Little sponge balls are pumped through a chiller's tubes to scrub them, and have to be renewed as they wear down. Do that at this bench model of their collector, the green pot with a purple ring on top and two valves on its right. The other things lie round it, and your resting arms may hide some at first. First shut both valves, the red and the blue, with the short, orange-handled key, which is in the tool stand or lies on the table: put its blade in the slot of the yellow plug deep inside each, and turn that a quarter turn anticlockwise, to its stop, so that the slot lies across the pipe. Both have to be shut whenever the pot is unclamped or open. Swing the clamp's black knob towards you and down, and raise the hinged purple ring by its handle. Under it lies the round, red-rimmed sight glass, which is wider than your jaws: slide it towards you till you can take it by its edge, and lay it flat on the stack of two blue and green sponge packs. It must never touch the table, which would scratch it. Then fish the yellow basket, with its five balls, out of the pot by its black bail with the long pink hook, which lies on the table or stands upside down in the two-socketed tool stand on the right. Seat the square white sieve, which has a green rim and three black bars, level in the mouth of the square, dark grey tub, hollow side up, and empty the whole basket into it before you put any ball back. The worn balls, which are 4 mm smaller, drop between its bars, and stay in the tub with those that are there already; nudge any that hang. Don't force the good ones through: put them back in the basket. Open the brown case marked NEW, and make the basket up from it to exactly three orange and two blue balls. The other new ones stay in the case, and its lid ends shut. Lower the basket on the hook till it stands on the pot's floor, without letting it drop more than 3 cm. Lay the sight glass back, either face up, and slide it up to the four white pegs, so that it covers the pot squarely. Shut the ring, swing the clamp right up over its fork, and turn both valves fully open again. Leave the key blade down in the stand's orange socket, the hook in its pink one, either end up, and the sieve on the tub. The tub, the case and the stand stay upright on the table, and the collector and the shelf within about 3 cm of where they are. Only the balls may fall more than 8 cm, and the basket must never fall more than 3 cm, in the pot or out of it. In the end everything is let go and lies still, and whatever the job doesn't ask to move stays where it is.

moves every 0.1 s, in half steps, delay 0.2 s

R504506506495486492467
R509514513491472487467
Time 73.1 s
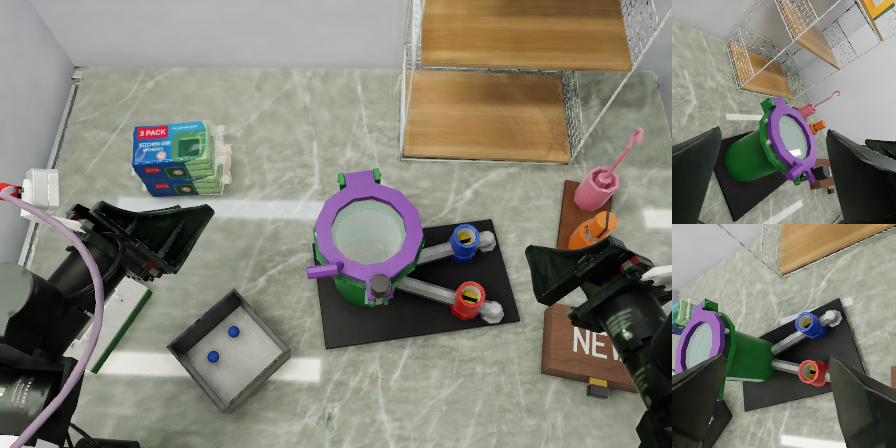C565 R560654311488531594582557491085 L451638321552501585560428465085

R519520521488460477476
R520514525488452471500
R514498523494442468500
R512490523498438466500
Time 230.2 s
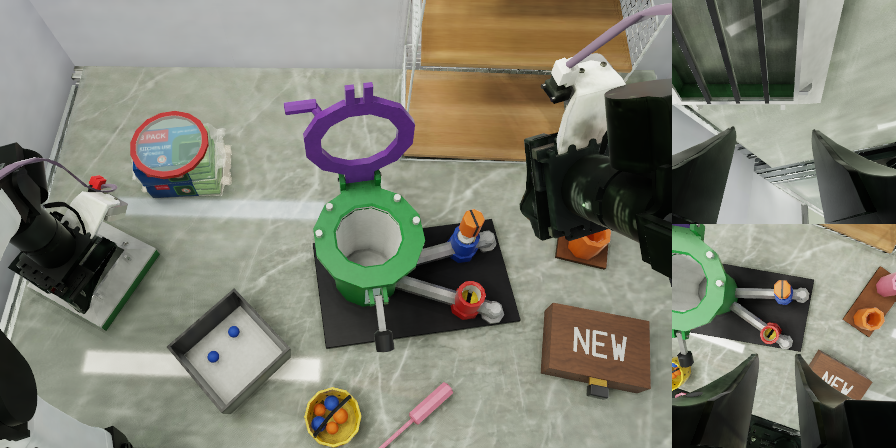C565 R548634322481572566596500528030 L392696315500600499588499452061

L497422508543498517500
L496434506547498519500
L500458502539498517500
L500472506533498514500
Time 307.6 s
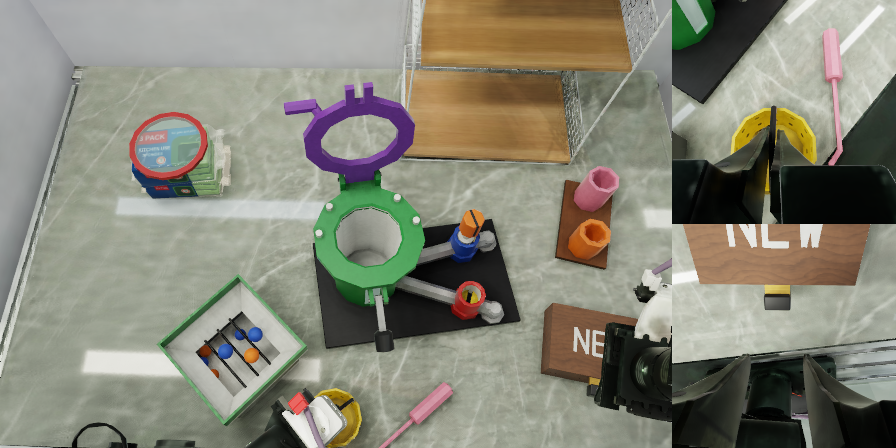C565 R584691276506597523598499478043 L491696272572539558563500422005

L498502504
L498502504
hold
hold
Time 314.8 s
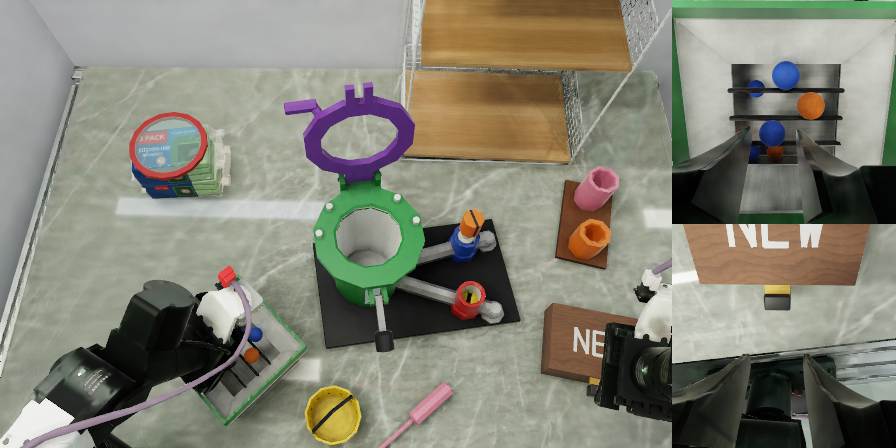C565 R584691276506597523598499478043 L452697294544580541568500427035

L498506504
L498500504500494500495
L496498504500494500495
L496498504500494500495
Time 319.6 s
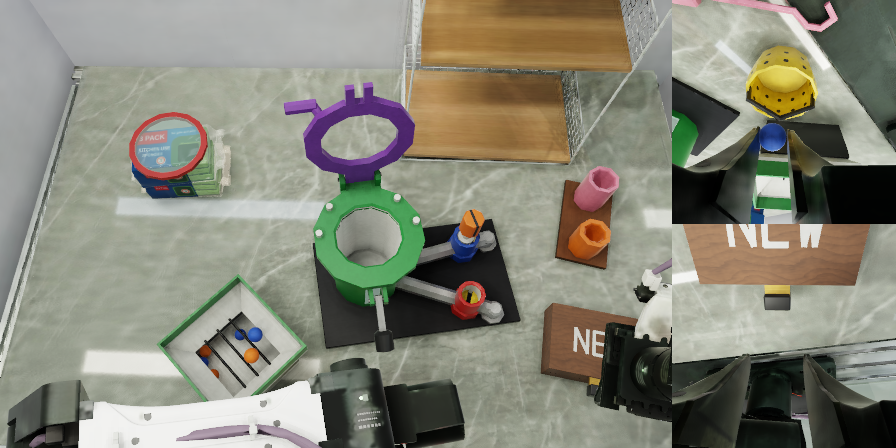C565 R584691276506597523598499478043 L493687268505600501431504428021

L493496486499516512500
L487492489499514512500
L483490489499510510500
L483490491499510510500
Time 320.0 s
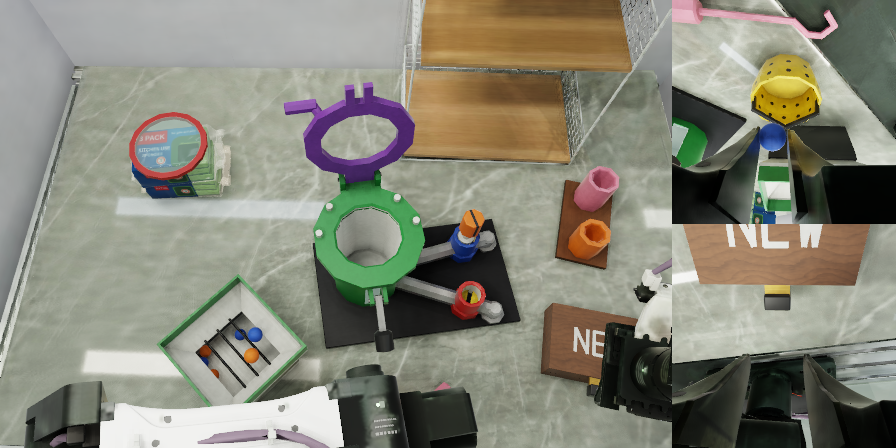C565 R584691276506597523598499478043 L496688268503600501427503432021

L483490489499508510500
L483490489499508510500
L485492491499508510500
L486496493499506508500
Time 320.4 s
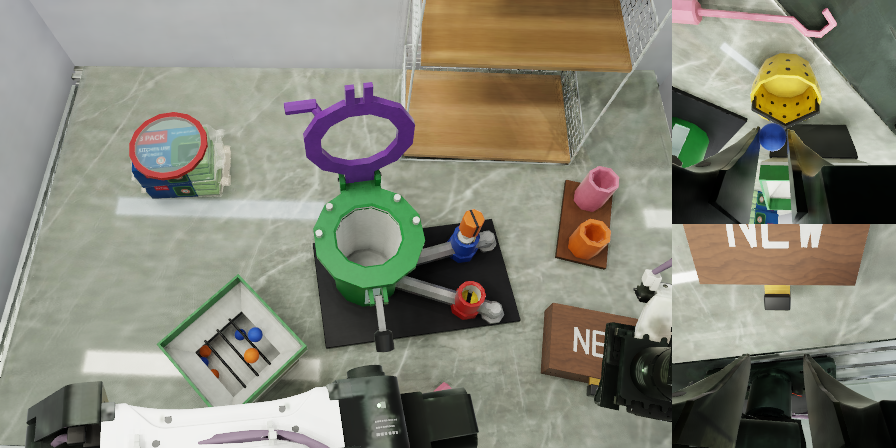C565 R584691276506597523598499478043 L495688267502600501426502433021

L488500497498502506500
L492502499
hold
hold
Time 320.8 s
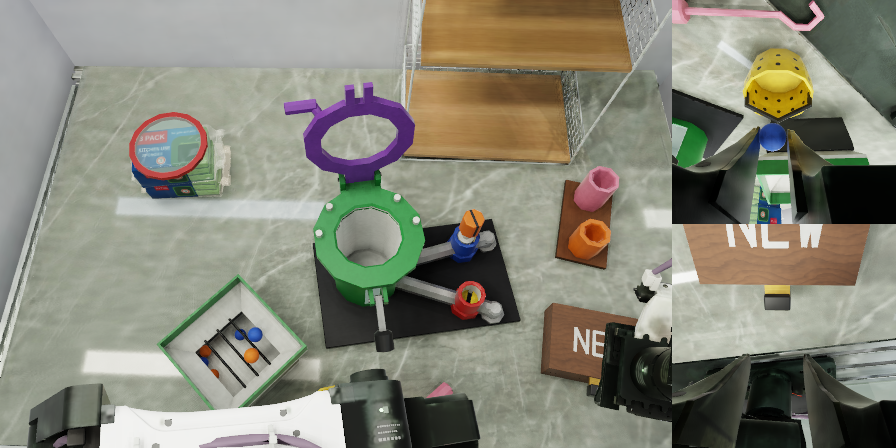C565 R584691276506597523598499478043 L494687266499600500424499435021

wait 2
L508518503502500494500
L516536507501498490500
L511552507501498492500
L505552508502498494500
L505542510502498494500
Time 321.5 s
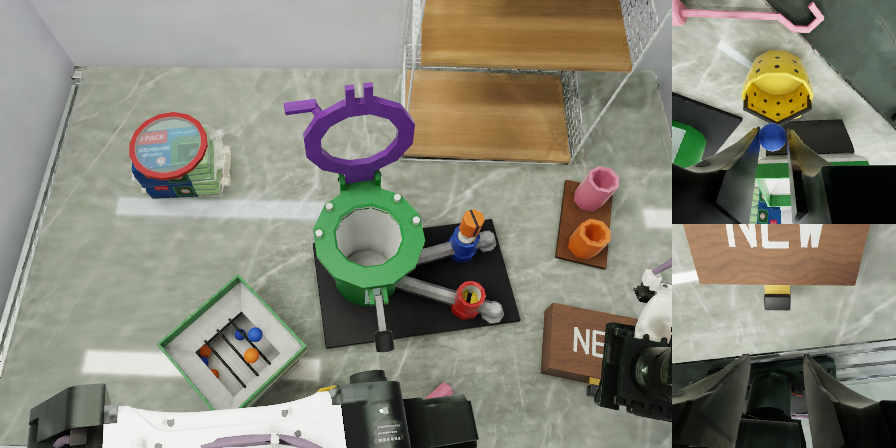C565 R584691276506597523598499478043 L494689266499600500424499435021

L507536510502498494500
L509532509502498494500
L507530510
L503528508
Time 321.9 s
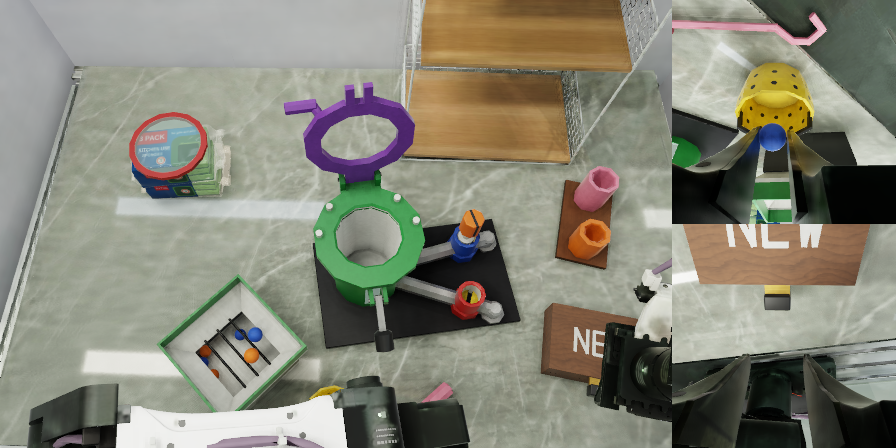C565 R584691276506597523598499478043 L493695266500600500424500435021

L499528508502498500500
L496528506
L497526508
L497522508
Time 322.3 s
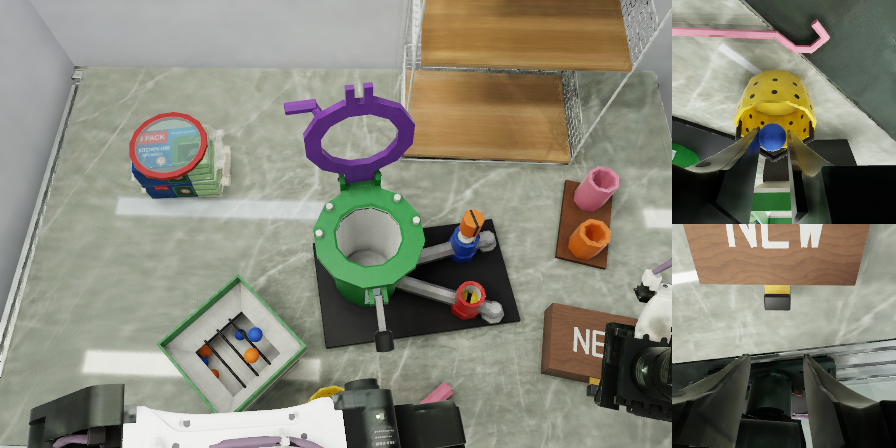C565 R584691276506597523598499478043 L493698266500600500424500435021

L499516508
L501512508502498500514
L501510508502498500510
L499510508502498500507
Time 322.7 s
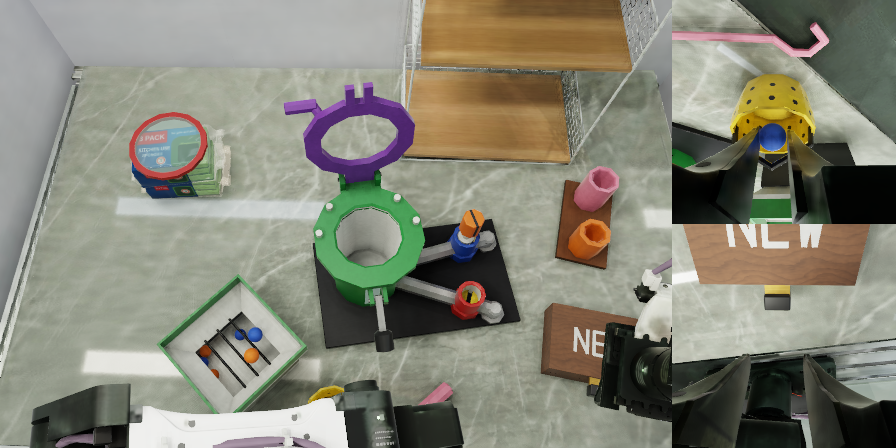C565 R584691276506597523598499478043 L493699266500600500424500435022

L499508508
L498506506
L500502504
hold
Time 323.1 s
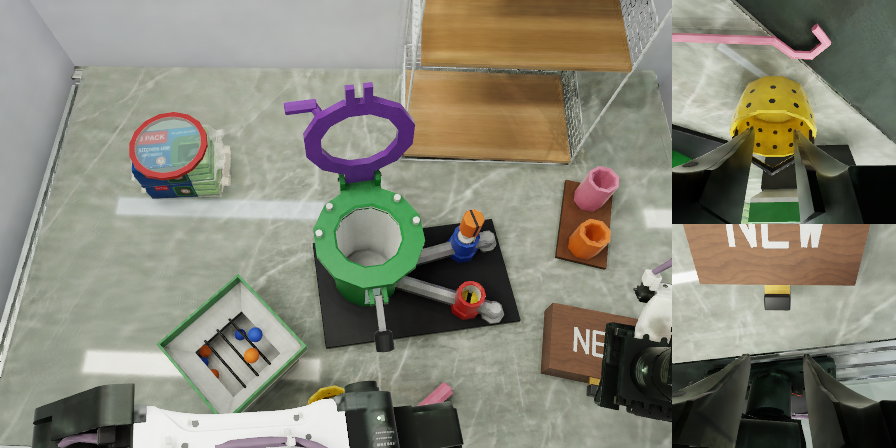C565 R584691276506597523598499478043 L493700267499600501424500435031

hold
hold
hold
hold
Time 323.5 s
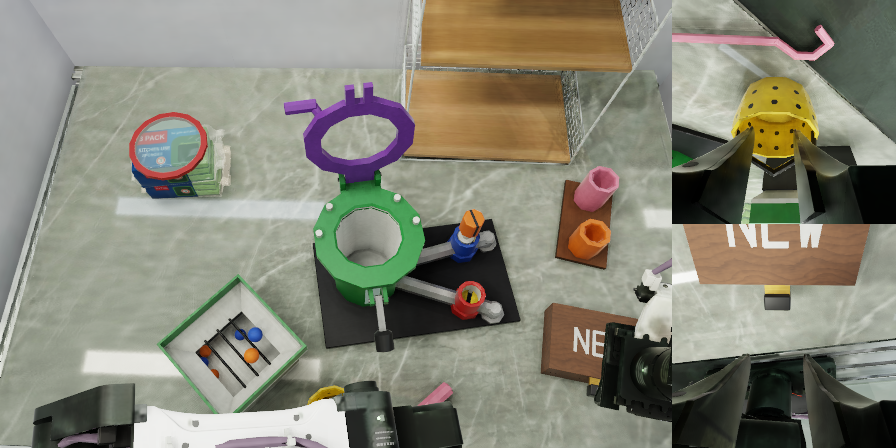C565 R584691276506597523598499478043 L493701267500600501424501435031

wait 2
L490472499498500506500
L480446497499500510500
L486410499498502506500
L496380500498502498500
L475394518498506496500
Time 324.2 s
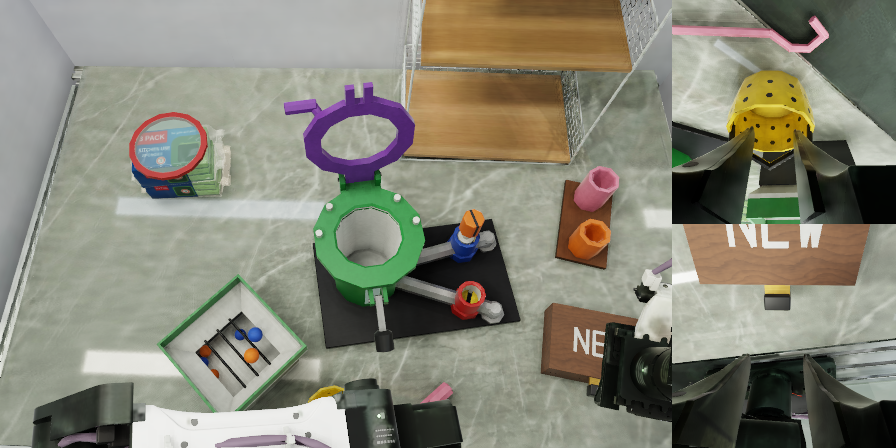C565 R584691276506597523598499478043 L491698267497600501424498435031

L444416534496510496500
L423444541496514500500
L413464544494516502500
L414478540492520503500
